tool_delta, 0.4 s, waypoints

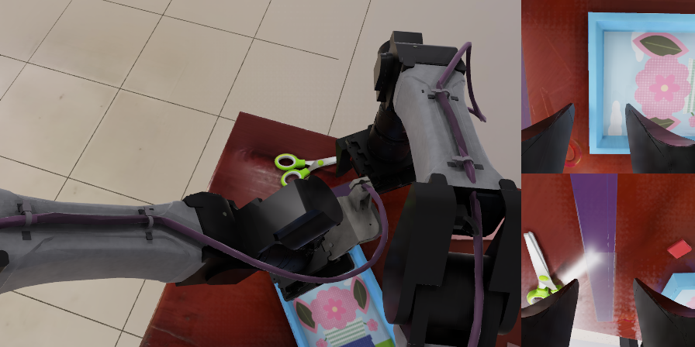R 142 665 326, -1 100 -4, 37 -3 -93, 53. L 67 662 203, 58 79 21, 34 0 -94, 48. Camera 698, 0 89 46, 100 0 0

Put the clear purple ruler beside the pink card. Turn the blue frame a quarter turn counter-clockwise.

R499499508499500500499 L497498509499501500499
